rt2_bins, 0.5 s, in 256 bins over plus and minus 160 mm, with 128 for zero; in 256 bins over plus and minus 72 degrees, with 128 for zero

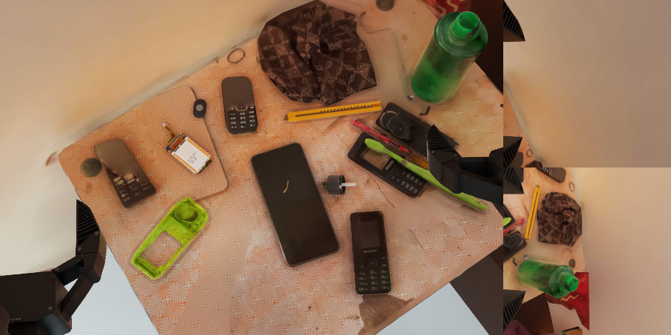R 369 -236 224, 82 9 -57, 13 -99 3, 94. L 372 234 224, 96 -12 -25, -12 -99 1, 94. Camera 153 52 850, 31 -7 -95, -21 -98 0

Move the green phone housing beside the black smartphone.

0 128 128 128 128 128 128 0 120 108 92 151 161 123 19
